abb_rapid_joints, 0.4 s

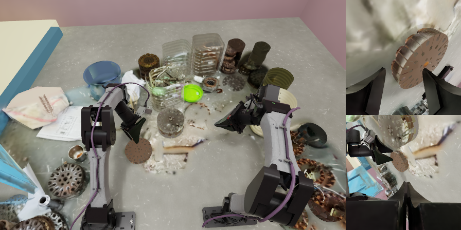R joints -20 80 71 -58 -41 30, 300 -207 211, 49 52 -70, -46 -53 -71, 0. L joints -4 142 116 -91 29 52, 345 149 31, -42 -46 -78, -61 -50 62, 59. Camera -85 -5 837, 57 -3 -82, -6 -100 0
T_ROB_R: MoveAbsJ [-20.2,80.4,70.7,-57.7,-40.8,30.4], vmax, fine, tool0;
T_ROB_R: g_MoveTo 0.0;
T_ROB_L: MoveAbsJ [-4.0,142.2,116.3,-90.7,29.1,52.0], vmax, fine, tool0;
T_ROB_L: g_MoveTo 58.9;

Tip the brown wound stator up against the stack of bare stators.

T_ROB_L: MoveAbsJ [-2.8,143.8,117.0,-95.6,30.0,54.2], vmax, fine, tool0;
T_ROB_L: g_MoveTo 58.4;
